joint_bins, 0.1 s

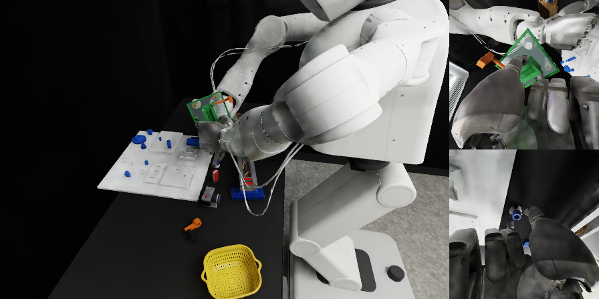R joints 97 1 -69 58 -92 -28 17, 440 17 23, 8 -3 -100, -34 -94 0, 33, tips -48 -74 198, -45 -115 198, -24 -78 97, -5 -82 91, 16 -87 80. L joints 101 -58 -42 110 -18 -32 20, 425 102 264, 12 -92 -36, 90 26 -35, 36, tips -47 72 198, -46 119 198, -25 77 99, -5 79 94, 14 83 85. Camera 247 833 733, 15 -78 -61, -98 -19 0

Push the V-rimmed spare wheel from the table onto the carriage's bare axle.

139 125 128 142 128 128 126 98 128 128 128 128 128 128 128 128 128 128 128 128 128 128 128 128 128 128 128 128 128 128 0 128 128 128 128 128 128 128 128 128 128 128 128 128 128 128
